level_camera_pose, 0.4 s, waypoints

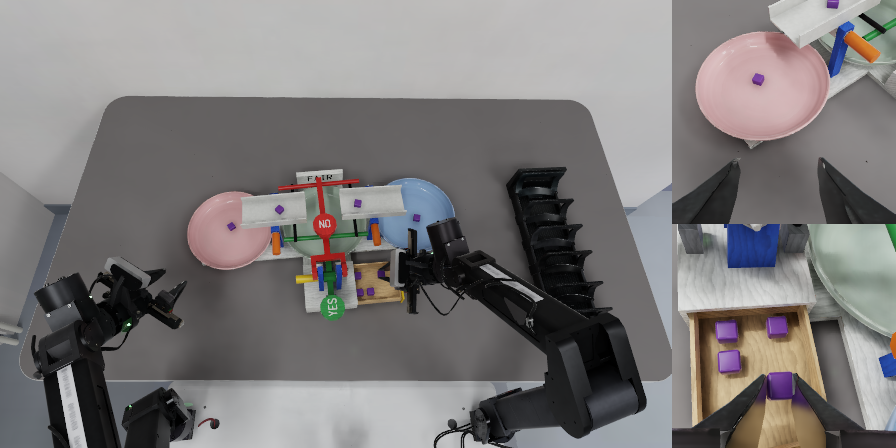R 118 839 279, -64 75 16, 6 -15 99, 15. L -295 724 226, 37 65 67, 87 1 -49, 44. Camera 896, 1 90 43, 100 -1 0
R529710320436575516506485599015 L426681307537565567587501451044

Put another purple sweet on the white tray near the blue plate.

R529693323436576514505486599000 L426681307537564567587501451044
